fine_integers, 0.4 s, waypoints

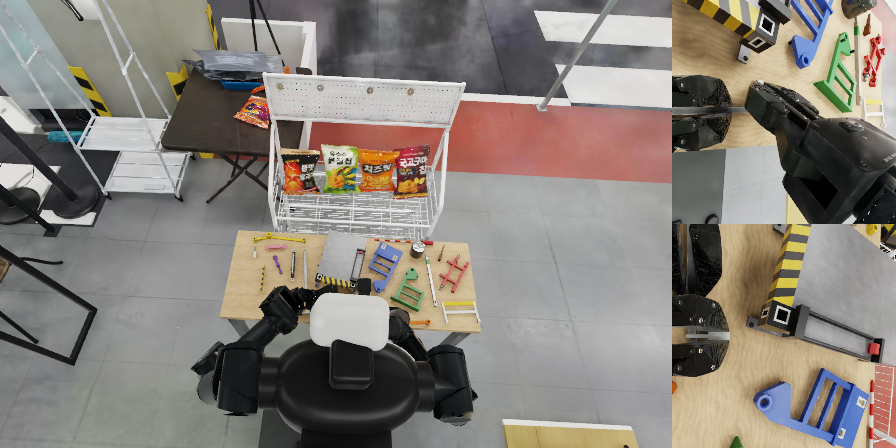R 367 -72 14, 53 3 -85, 5 -100 0, 8. L 335 -25 13, 7 -71 -70, -100 -6 -3, 8. Camera -125 42 1408, 52 -1 -85, 2 -100 3
36658,-7153,1434,-30044,-741,-8585,827,33518,-2489,1348,18131,-17220,7970,795

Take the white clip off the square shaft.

38046,-7286,1529,-30043,-777,-8586,0,33330,-2597,1261,18161,-17108,7798,0
